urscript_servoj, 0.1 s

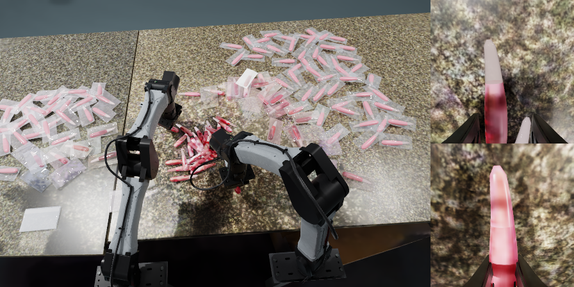R joints 35 107 69 -54 0 22, 261 -76 33, -3 -1 -100, 23 -97 0, 18. L joints -13 157 153 -76 -7 -73, 542 156 31, 19 9 -98, 86 -50 12, 41. Camera -93 -4 871, 53 -1 -85, -7 -100 -3
servoj([0.6093, 1.8588, 1.2016, -0.9389, -0.0040, 0.3803]) # right
rq_move(209) # right
servoj([-0.2242, 2.7483, 2.6760, -1.3348, -0.1265, -1.2702]) # left
rq_move(149) # left

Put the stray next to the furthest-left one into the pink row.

servoj([0.5637, 1.5100, 0.8508, -0.8247, -0.0068, 0.5313]) # right
rq_move(241) # right
servoj([-0.2121, 2.7703, 2.6606, -1.3255, -0.1199, -1.2766]) # left
rq_move(152) # left
